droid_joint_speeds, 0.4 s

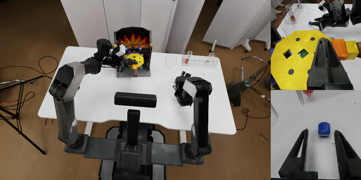R joints 15 136 -33 -80 -33 16, 461 -307 41, 88 -33 -33, -37 -93 -6, 38. L joints -22 114 -75 -15 -56 22, 371 27 265, 15 -96 -23, -99 -14 -5, 0. Camera -163 -15 902, 50 3 -87, 8 -100 1

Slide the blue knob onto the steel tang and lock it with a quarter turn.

[-0.01, 0.10, 0.01, -0.10, -0.04, -0.09, 0.59, 0.00, 0.00, 0.00, 0.00, 0.00, 0.00, 1.00]
